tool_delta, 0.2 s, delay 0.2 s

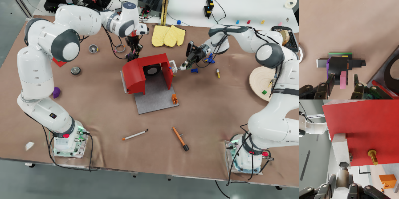R 227 941 697, -73 -5 -69, 0 100 -7, 24. L -91 972 848, 0 100 0, 78 0 -63, 37. Camera 1110, 1 90 44, 100 -1 0

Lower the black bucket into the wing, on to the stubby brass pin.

R500500500500500500476 L502499501501500500501
